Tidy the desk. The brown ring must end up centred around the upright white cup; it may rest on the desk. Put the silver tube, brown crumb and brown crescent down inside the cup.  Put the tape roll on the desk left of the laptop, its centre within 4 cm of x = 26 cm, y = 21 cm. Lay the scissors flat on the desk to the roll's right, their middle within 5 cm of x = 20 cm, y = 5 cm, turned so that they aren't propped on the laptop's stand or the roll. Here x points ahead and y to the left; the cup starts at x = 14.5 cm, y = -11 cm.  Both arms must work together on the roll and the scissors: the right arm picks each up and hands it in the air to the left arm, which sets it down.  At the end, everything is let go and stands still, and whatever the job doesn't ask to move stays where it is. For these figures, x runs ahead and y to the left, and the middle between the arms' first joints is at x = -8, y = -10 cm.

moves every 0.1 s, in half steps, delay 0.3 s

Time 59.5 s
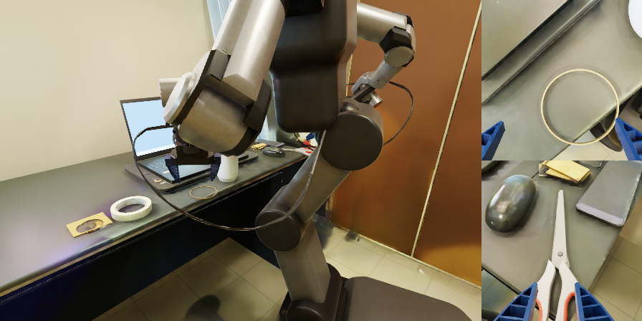C520 R574579537426565514519500598031e626484481 L466583432496595530599500511093e488517349

L507504501495504503500
L505504502
L508504503e474486502
L509504504497500499500e466482504
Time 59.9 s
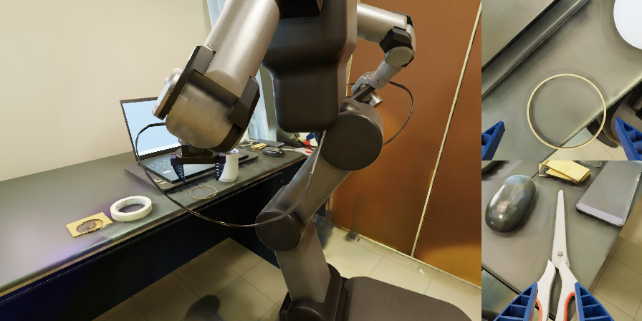C520 R574579537426565514519500598031e626484481 L469584433497596527599500511093e484516351

L504502500
hold
L498502496
L496502497
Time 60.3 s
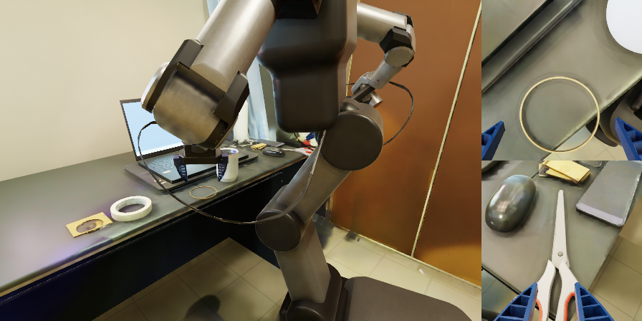C520 R574579537426565514519500598031e626484481 L470584434497596527599500511093e481515351

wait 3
L498502496498494501500
L498504496498490501500
L504506498499480498500e496496500
L504508498499472498500e496498500
L499510498500472500500
